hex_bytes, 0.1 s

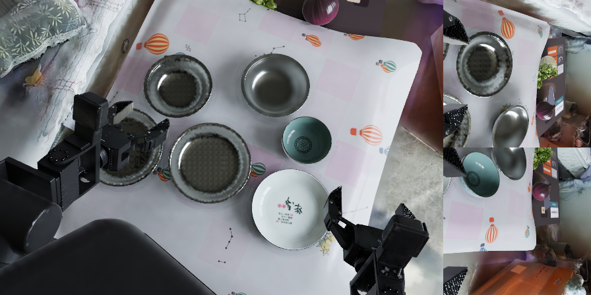R 277 745 114, 22 55 81, 96 1 -26, 82. L -146 762 273, 44 61 66, 87 -11 -48, 49. Camera 902, 0 97 26, 100 0 0

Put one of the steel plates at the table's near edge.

80080080080080080000079577E79B8217A9742B38
